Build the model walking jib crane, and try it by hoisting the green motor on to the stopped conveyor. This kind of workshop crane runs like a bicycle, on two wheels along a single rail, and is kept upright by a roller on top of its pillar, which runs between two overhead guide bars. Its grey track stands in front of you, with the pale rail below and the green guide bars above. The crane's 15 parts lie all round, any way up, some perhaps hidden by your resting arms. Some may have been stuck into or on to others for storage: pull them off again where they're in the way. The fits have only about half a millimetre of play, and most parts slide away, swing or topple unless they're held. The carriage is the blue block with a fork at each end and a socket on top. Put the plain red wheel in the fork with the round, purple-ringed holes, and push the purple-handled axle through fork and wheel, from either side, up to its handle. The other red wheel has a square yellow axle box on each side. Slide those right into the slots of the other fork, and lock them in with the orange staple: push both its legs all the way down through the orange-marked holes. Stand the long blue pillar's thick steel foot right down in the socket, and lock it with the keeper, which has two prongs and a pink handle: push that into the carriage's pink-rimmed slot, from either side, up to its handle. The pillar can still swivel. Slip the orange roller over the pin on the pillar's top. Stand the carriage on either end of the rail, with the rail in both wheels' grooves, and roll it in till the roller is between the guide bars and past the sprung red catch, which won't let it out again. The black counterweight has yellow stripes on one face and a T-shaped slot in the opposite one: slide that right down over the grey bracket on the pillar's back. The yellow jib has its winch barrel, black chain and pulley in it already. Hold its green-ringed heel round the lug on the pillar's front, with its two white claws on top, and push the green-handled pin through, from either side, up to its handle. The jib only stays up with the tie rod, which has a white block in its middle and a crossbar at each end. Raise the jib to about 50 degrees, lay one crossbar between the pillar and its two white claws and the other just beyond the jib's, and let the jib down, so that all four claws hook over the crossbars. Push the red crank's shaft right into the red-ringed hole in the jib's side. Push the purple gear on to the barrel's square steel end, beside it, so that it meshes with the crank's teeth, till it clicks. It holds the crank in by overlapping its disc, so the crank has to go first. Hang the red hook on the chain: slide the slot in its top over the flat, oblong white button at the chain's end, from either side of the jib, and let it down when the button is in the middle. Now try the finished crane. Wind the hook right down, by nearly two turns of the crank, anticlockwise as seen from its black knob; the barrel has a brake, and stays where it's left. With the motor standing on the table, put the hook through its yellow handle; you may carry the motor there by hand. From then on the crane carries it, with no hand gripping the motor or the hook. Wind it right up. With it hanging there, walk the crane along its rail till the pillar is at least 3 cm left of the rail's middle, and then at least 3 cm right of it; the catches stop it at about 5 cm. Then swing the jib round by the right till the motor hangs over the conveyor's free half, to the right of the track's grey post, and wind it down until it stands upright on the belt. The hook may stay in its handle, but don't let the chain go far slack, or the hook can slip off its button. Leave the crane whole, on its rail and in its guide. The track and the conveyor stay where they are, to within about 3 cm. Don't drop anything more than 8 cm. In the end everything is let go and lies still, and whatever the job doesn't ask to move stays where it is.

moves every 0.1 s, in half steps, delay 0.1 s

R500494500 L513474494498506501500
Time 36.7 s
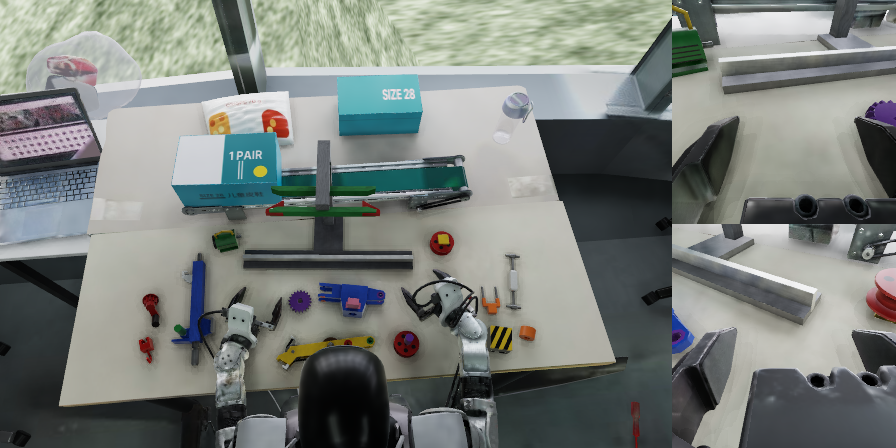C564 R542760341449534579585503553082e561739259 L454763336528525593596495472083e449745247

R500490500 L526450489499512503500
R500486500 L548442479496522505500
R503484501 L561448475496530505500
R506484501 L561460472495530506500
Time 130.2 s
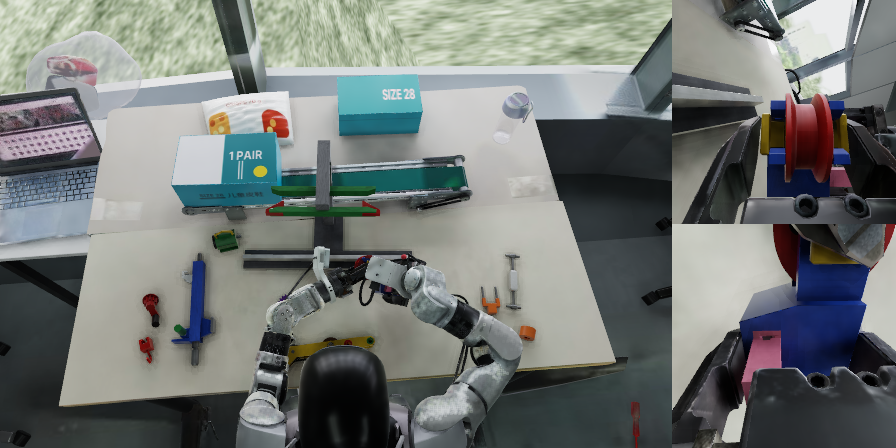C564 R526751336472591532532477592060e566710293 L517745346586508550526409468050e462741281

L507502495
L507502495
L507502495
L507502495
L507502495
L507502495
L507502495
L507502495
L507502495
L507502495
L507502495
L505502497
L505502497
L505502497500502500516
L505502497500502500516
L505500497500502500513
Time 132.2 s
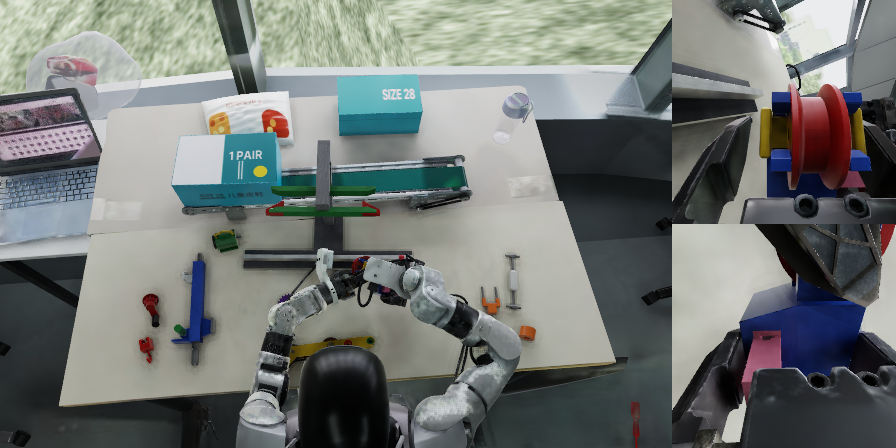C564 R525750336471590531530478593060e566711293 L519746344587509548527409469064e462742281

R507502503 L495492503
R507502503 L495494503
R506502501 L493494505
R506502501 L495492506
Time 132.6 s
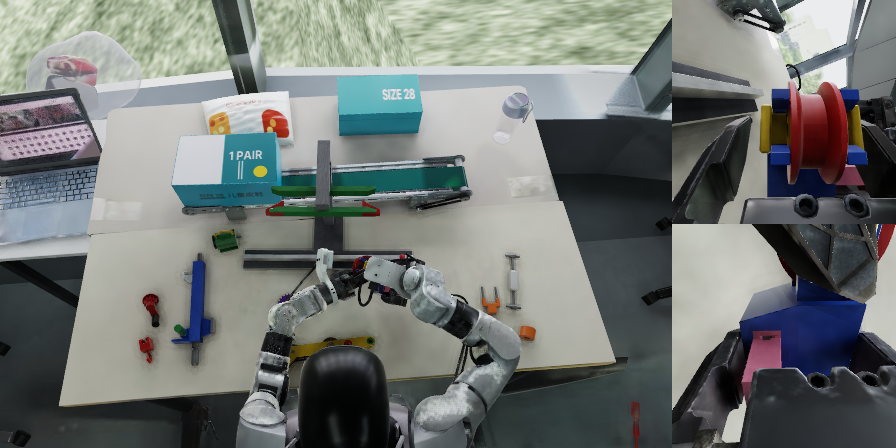C564 R525750336471590531531478593060e566710293 L519746344587509548527409469064e462742281

R506502501 L496492505
R506502501 L496492505
R506502501 L493492505
R506502501 L495492506
R504500499 L496492505
R503500501 L495492503
L495492506
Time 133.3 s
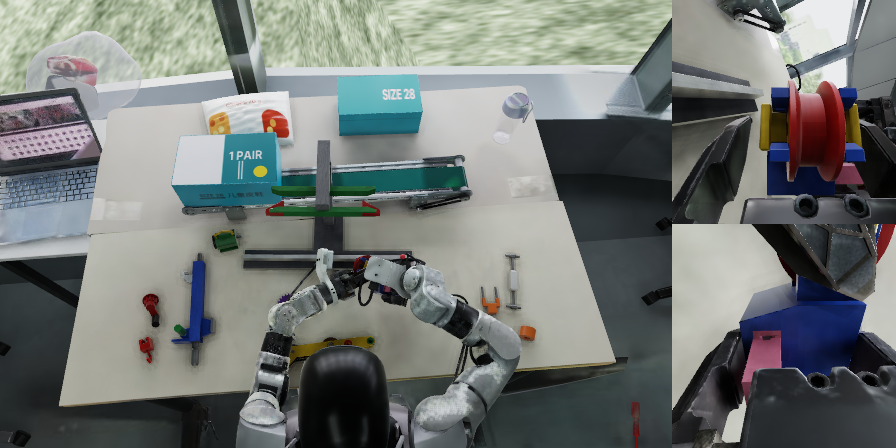C564 R525751336472591531531478592060e566710293 L519746344587509548527409469064e462742281

L495492506
L495492503
L493492505
L495492506
L496492505
L495492503
L493492505
L495492506
L496492505
L496492505
L493492505
L493492505
L496492505
L496492505
R511496509499502506490 L481494494
R523490518498506511490 L467494481
R509486520495512525490 L451490464
R486486515494514533490 L439486457504498499500
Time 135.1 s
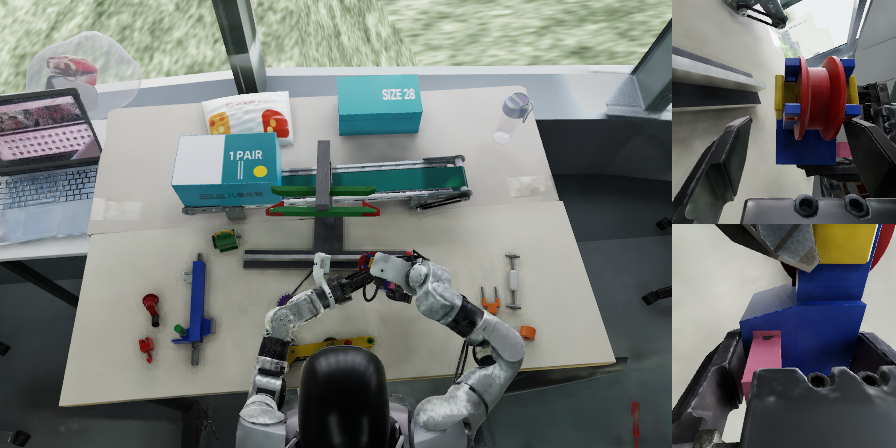C564 R528750338470590532535480591060e567710292 L516747341587510548527409470064e460743278

R480490506495510528490 L455482470507498500500
R474488508495512528490 L464478479515496507500
R470488509494516531490 L459482482519494514500
R463488506492518537490 L458486488524490520500
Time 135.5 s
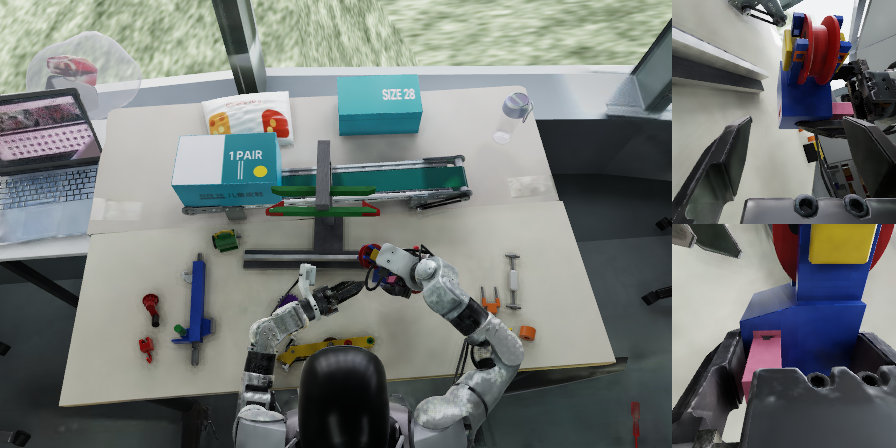C564 R525748340458585532545489589060e567713291 L508747335587511549530411467064e455745272

R466488507491520540490 L466484500526490521500
R464486508491520540490 L470484506526488521500
R462484509491520540490 L470488506526488523500
R464484508493520539490 L472488505526488523500
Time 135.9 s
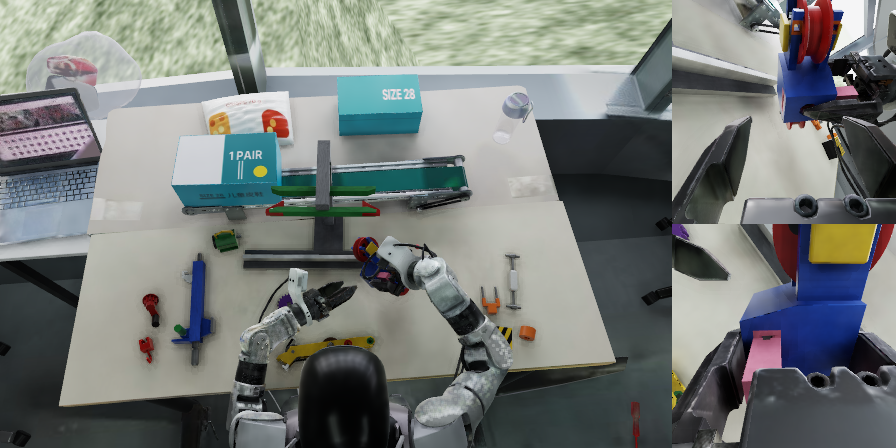C564 R519747341444576533556505582060e564719291 L503745334582515554543421457064e451745268

R463486506493520539490 L472488505526490523500
R463484506493518539490 L472488505526490523500
R463482506491518540490 L472490505526490523500
R463482506491518540490 L472488505526488523500
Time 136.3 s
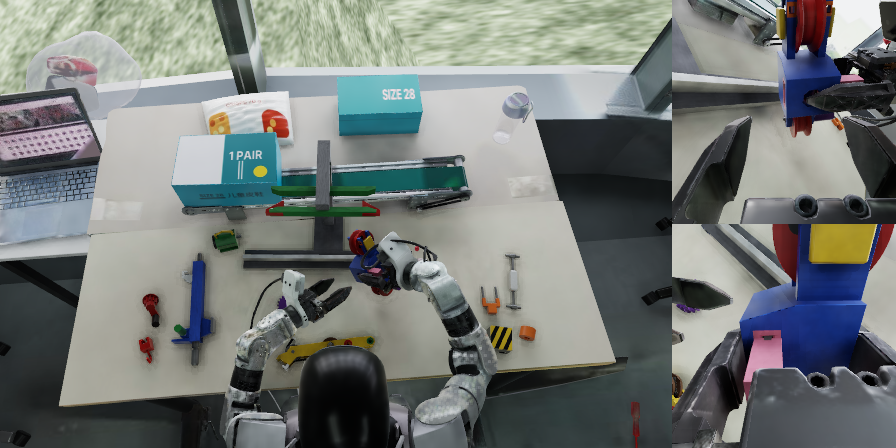C564 R513746343433564539564523574060e559725290 L499745335577519561556434449064e449744266

R461484503492516542490 L472488505526488523500
R459482504494516541490 L472488505526488523500
R460480506494516541490 L472488505526490523500
R459478507497516541490 L472488505526490523500
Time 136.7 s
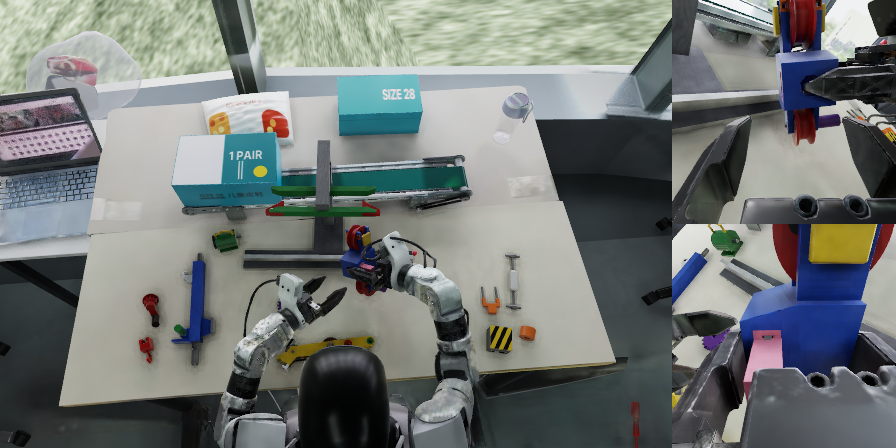C564 R506744345425548545565544562060e552732287 L495744335570520568568452444064e446744263

R459480504497516541490 L472488505527490525500
R458478502497516541490 L474488508527490525500
R461476503497514538490 L478488510526490523500
R468476500501508529490 L482490510519492516500
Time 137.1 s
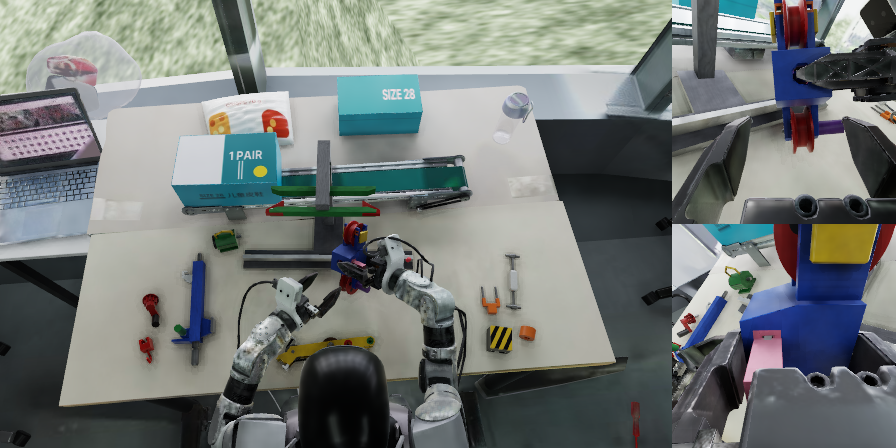C564 R501743347423534553561560551060e545737285 L492742336564520574576470442064e445743261

R473478499500504522490 L491494511511494509500
R474482494501500519490 L496496515508496504500
R471484493501500519490 L500498517507496503500
R473484492503500518490 L500500517505496504500
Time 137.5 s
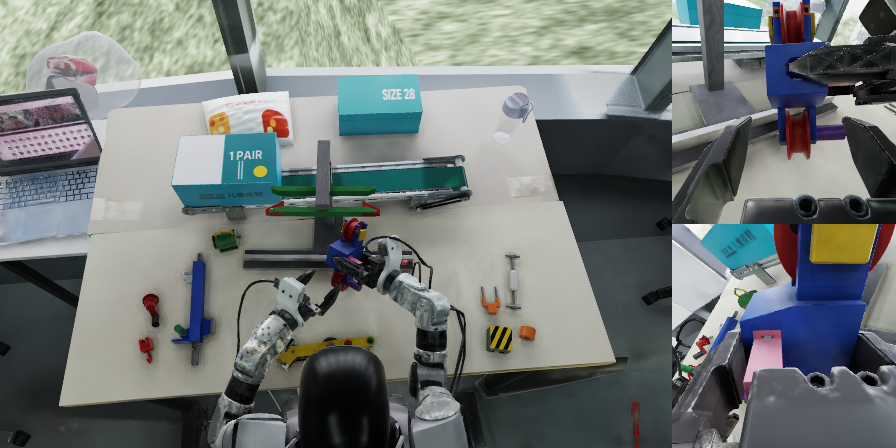C564 R499742348423528557559566547060e541738283 L492742338562519576578476442064e445743262

R470482492503498518490 L500500517
R470482492503498518490 L498500518
R473482489503496515490 L497500514
R478484489504496509490 L494498509
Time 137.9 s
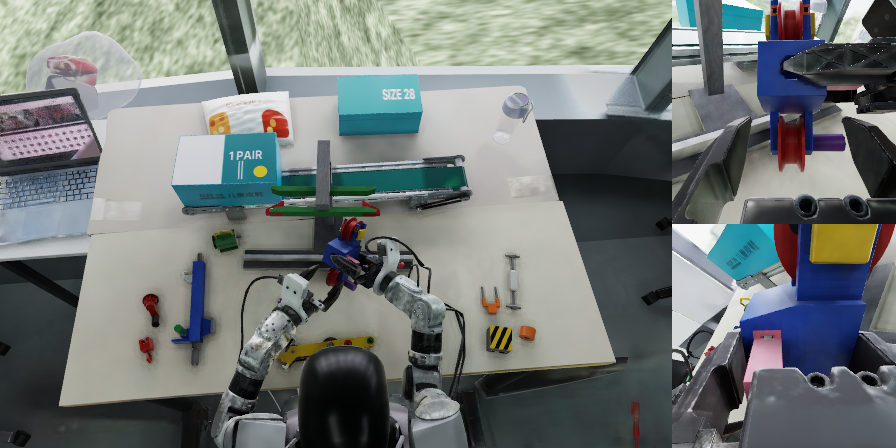C564 R497741348423524560556570544060e538739282 L493743340562519576578477442064e446744264

R480484489505494507490 L492496506
R478484489505492507490 L492494506
R478484489506492505490 L492494506
R476482487507492507490 L492494506
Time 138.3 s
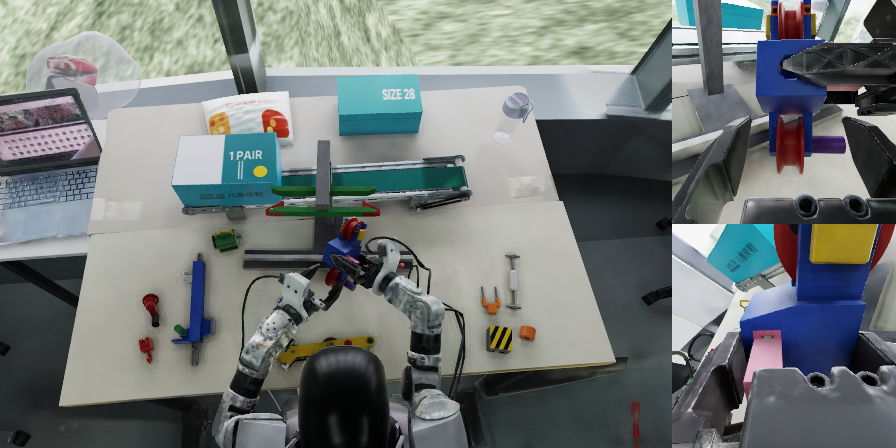C564 R497742349424524560556571542060e538740282 L494743341562519576579477442064e446744264

R476482487507492507490 L491496504
R476484487506492505490 L491494504
R475482485506490505490 L491494504
R475484485506490505490 L492494503
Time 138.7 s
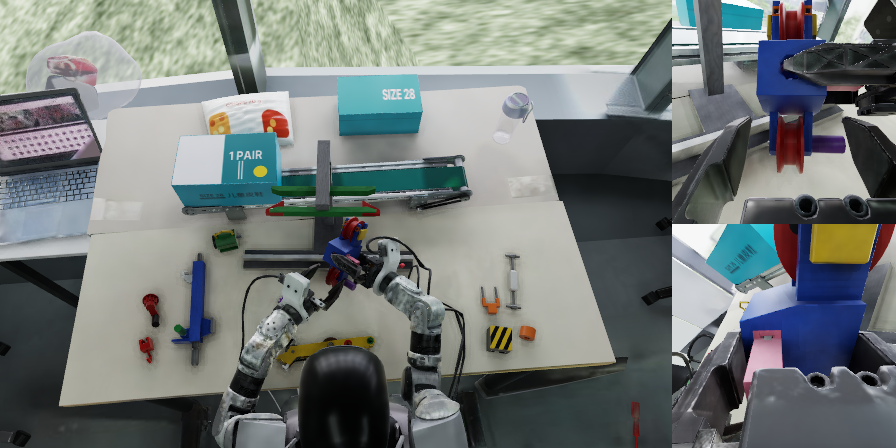C564 R498741349424523561556571542060e538740282 L494743341561519577579477443064e446744264

R475482485506490505490 L491494504
R475482485506490505490 L491494504
R475484485506490505490 L492494503
R475484485506490505490 L491494504
R475482485506490505490 L491494504
R475484485506490505490 L491494504
R475484485506490505490 L491494504
R476484487506490505490 L491494504
R478484486506492505490 L492496503
R476484487506492505490 L497496502
R476484487506492505490
R476484487506492505490
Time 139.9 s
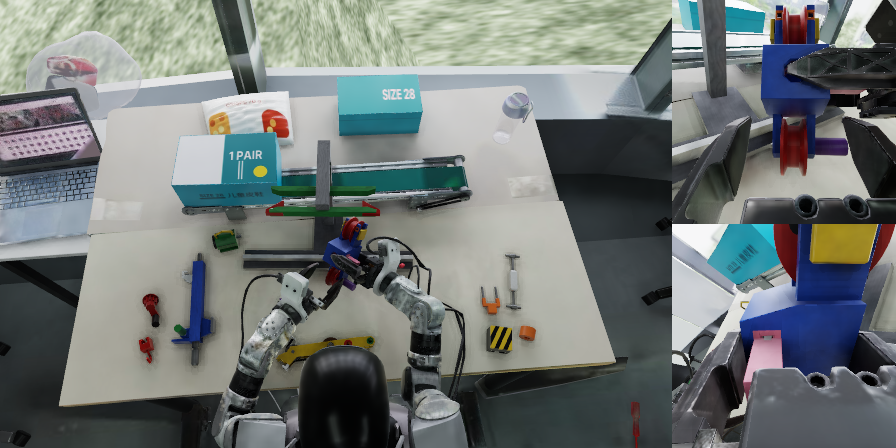C564 R498741349424523561556571543060e538740282 L493742341561518577579478443064e446743264

R475484485505490504490
R475484485505490504490
R475484485505490504490
R476482487506492505490
R476482487506492505490
R480484489505492507490
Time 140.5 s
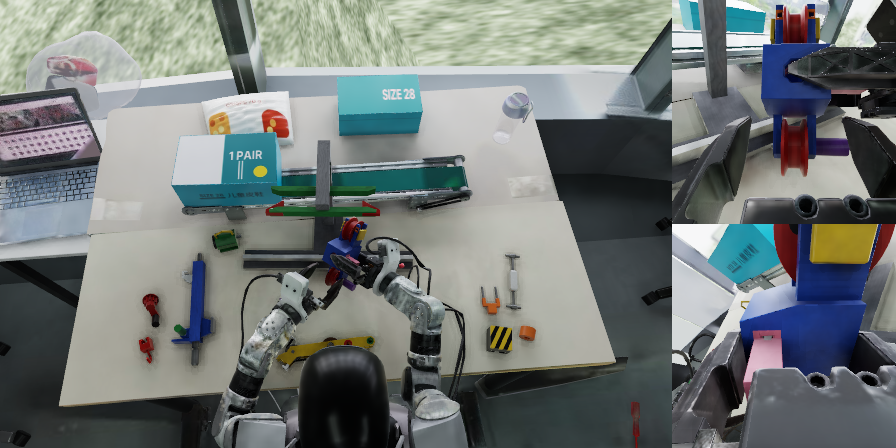C564 R497741348424523561556571543060e538740282 L493742341561518577579478443064e446743264

R482488491503494505490
R482488491503494505490
R483490490503494505490
R483490490503494505490
R484490491503494505490
R484490491503494505490
R483490490503494505490
R483490490503494505490
R483490490503494505490
R483490490503494505490
R483490490503494505490
R487492492504494502490
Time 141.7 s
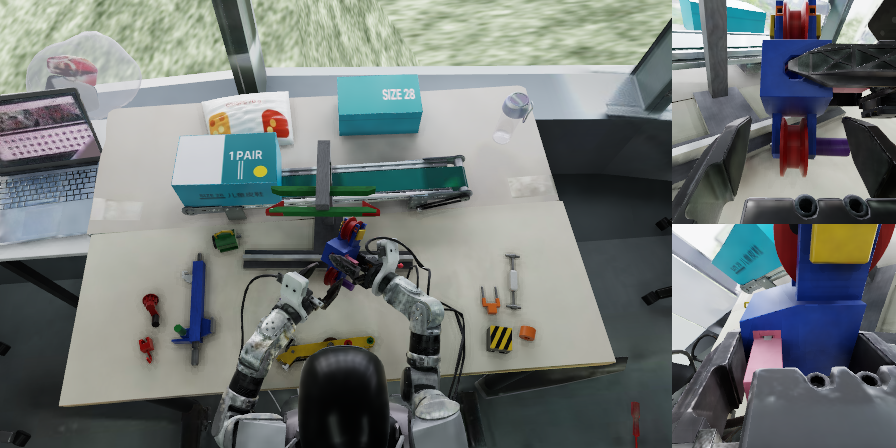C564 R496740348423521560554572544060e538740281 L493742341561518577579478443064e446743264

R492494496
R496498498
hold
hold
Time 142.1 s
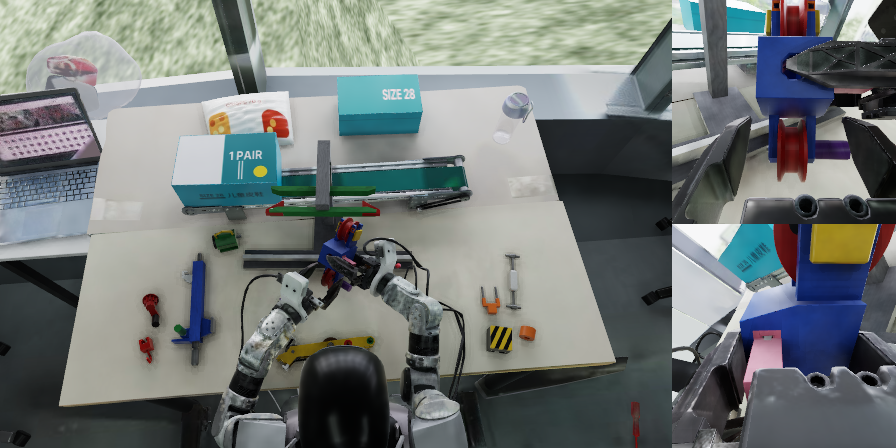C564 R495739347422520559553571546060e537740281 L493742341561518577579478443064e446743265

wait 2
L504504509503502501500
L509510520
L515514526
L518516522
L516514516
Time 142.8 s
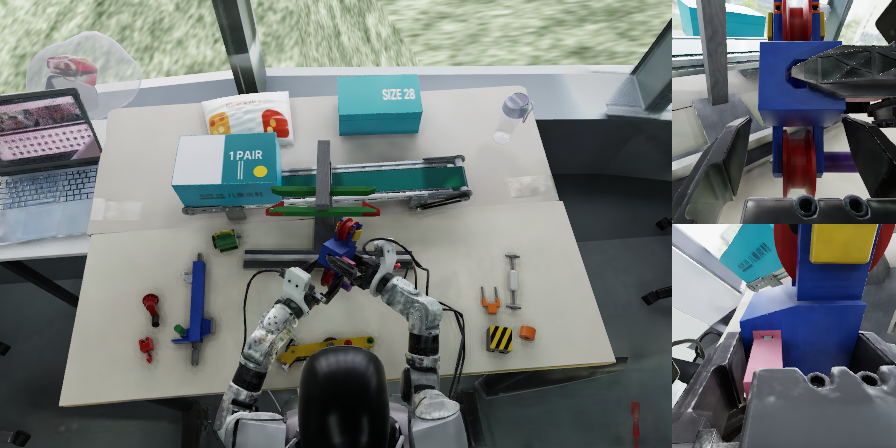C564 R495739347422520559553571546060e537740281 L494742345561517577579480442064e448743267

L514512513
L514510513
L515508511
L515508511
